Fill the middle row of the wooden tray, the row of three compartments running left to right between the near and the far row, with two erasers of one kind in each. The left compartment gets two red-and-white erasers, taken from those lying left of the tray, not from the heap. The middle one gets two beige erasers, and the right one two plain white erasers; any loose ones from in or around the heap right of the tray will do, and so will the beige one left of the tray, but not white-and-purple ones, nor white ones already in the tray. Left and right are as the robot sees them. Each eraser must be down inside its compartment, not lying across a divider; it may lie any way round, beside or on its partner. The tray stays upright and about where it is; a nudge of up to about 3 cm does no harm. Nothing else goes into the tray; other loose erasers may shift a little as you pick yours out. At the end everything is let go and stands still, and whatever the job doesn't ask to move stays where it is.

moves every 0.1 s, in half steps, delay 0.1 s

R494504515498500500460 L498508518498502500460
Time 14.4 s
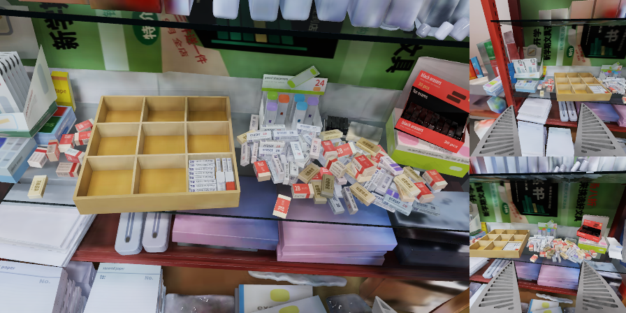C548 R558588281490536593599499511119e556537119 L428585267489536593599500511119e445535106

R486510533494498499460 L494514538494504499460
R478512556492498499460 L493520566492506499460
R474512572490498497460 L495520586492510499474
R466514589488496497460 L492524606490512499481
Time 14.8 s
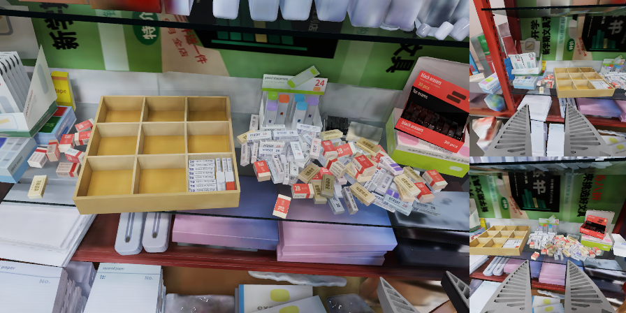C548 R556592287490542590599499511056e557549127 L426590275492542591600501509060e440548115

R463514603486496496483 L489530618488512501500
R460514612486496496500 L488528627488514501500
R461512616488496497500 L486528629486514500500
R461512618488496497500 L484528629486512500500
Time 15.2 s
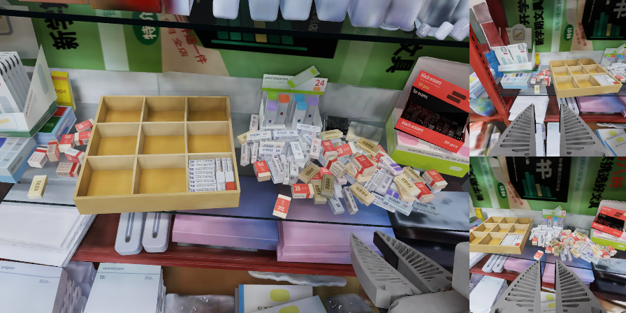C548 R548598304488553584599499514025e558575156 L424599296499552586600501500047e427571143

R461516616492496497500 L486528627488514501500
R478502574492496499500 L493510580494508499500
R478508570488498499500e607506646 L490514577492508499500
R478524588481498494500e611494679 L493534598486512498500e440476622
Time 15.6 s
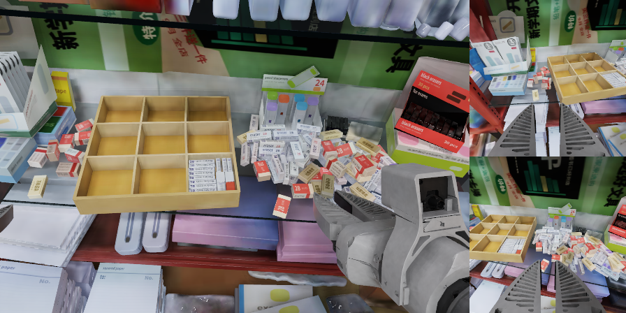C548 R540602321485557581598500518025e557583186 L421605316505559581600501493047e414576171

R477540614479498492500e591484695 L485540615486510500500
R485546635479500490500e569472695 L481538615490508503500
R495546634485502492500e555466663 L491538604494506501500
R511534618495504493500e538468611 L492538592498504500500
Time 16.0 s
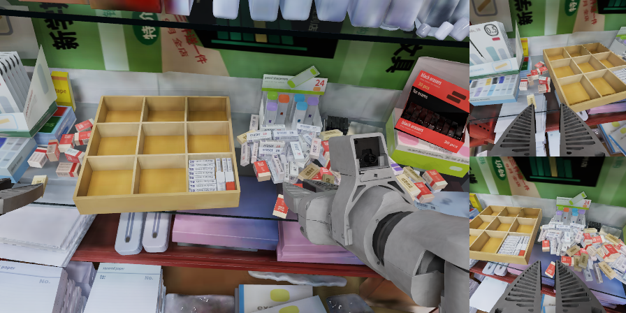C548 R533611336484567573598501521025e568582207 L421616335511567574599500486047e406571193

R506528577 L494536574
R500526554 L491534559500500502500
R500522538 L495526544e500486538
R499516530e520488522 L496518536
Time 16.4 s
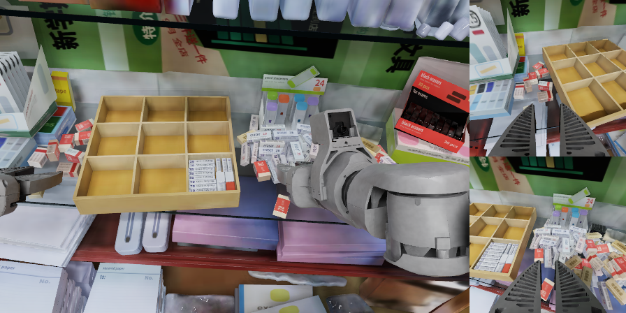C548 R533619350486568572598499520025e573578220 L421625348512568573599499484047e406568205

R500506518e518490518 L498506520
R509496513 L503498508
R503494506 L504496504
R502496504 L504496504
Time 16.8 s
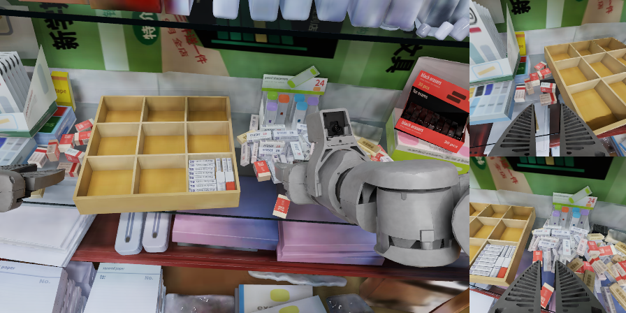C548 R532620352486568572598499520025e575577222 L420627351511568573599500484047e406567207

L504496504
L504498502
L504500500
hold
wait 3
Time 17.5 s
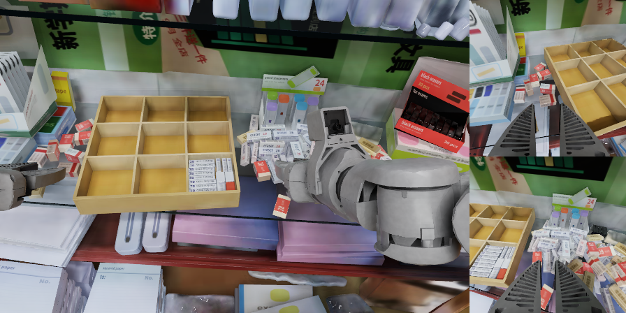C548 R533620353486568572598499520025e575577223 L420626351512567573599500484047e406567208

R496510518 L504510519
R494522536498498498500 L508520537
R495526544 L505526547498500502500
R499526546 L499528550
R499528532 L492526537
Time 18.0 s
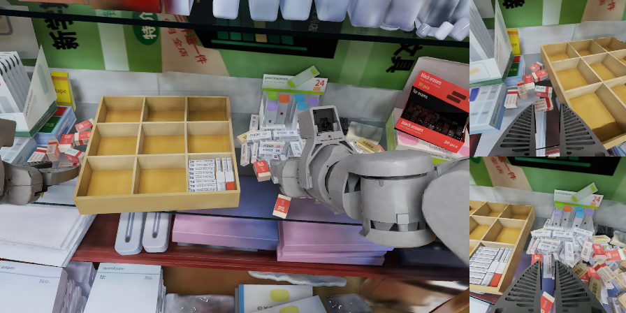C548 R531625358486569571598498521025e574575226 L424632357513568572599498483047e408565214

R500524520 L492524521
R499520510 L491522509
R499514506 L489518505
R500510504 L488520499
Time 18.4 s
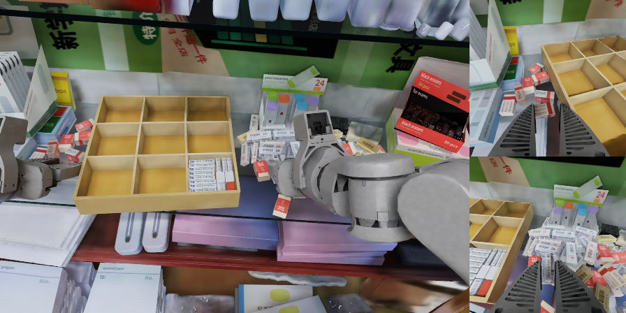C548 R531630362487569571598498520025e574575228 L424635362513567573599498484047e409564218

R500508502 L489522495
L489522491
L489520489
L489520489
